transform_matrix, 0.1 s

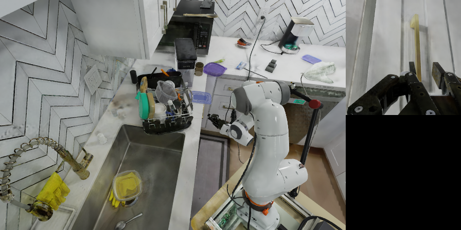R 525 -278 -133, 98 -4 -22, -22 -19 -96, 30. Camera 51 477 872, 50 -42 -76, -64 -76 0
matrix: -0.002 -0.221 0.975 0.525 -0.981 -0.187 -0.045 -0.278 0.192 -0.957 -0.216 -0.133; gripper: 0.030

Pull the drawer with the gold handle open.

matrix: -0.003 -0.219 0.976 0.537 -0.981 -0.186 -0.045 -0.281 0.192 -0.958 -0.215 -0.137
